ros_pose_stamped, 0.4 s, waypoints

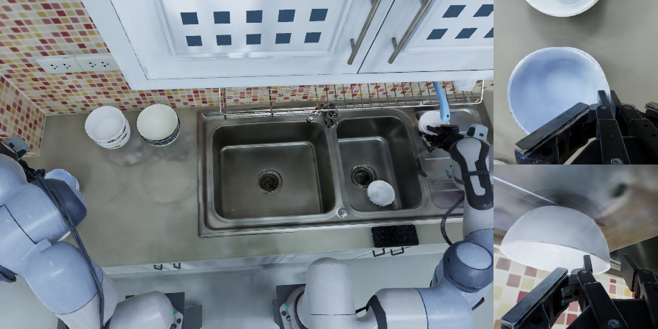R 593 -774 41, 71 30 -64, -49 86 -14, 37. L 458 632 88, -8 -14 -99, 2 99 -14, 6. Camera 58 -53 1210, 35 -2 -93, -6 -100 0
right_pose: {position: {x: 0.5930, y: -0.7741, z: 0.0415}, orientation: {x: -0.261, y: 0.867, z: 0.044, w: 0.422}}
right_gripper: {position: 0.0365}
left_pose: {position: {x: 0.4576, y: 0.6323, z: 0.0883}, orientation: {x: -0.012, y: -0.997, z: 0.071, w: 0.038}}
left_gripper: {position: 0.0063}

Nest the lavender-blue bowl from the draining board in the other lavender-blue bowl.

right_pose: {position: {x: 0.5939, y: -0.7730, z: 0.0429}, orientation: {x: -0.261, y: 0.866, z: 0.046, w: 0.425}}
right_gripper: {position: 0.0364}
left_pose: {position: {x: 0.4578, y: 0.6322, z: 0.0796}, orientation: {x: -0.007, y: -0.997, z: 0.064, w: 0.043}}
left_gripper: {position: 0.0004}
